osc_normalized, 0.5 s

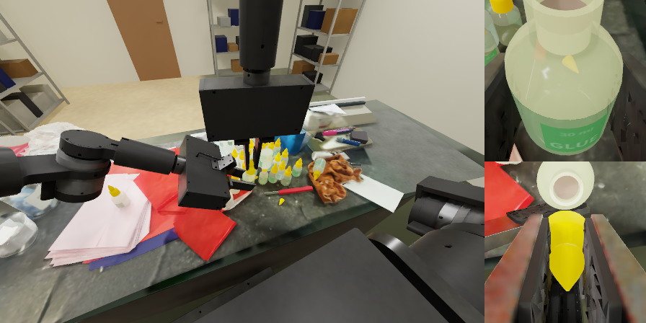R 353 -150 217, 0 1 -100, -28 -96 -1, 10. L 369 -149 138, -15 -82 -55, -98 19 0, 30. Base. Head -25 45. Camera 142 -32 460, 64 -30 -71, -42 -91 0

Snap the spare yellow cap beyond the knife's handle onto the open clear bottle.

[0.092, -0.025, -0.036, -0.004, -0.005, 0.003, 0.91, 0.000, 0.000, 0.000, 0.000, 0.000, 0.000, 0.42, 0.000, 0.000, 0.000, 0.000, 0.000]
